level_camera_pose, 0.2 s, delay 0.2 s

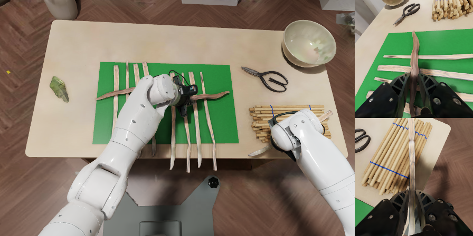R 422 818 230, 30 95 14, 46 -1 -89, 14. L 120 854 409, 53 79 30, 22 21 -95, 15. Camera 890, 8 93 36, 100 -8 0
R605705307530595514546499411014 L530713352553579530522521405015

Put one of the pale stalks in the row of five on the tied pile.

R612705317532595503508500400000 L530713352553579530522521405000
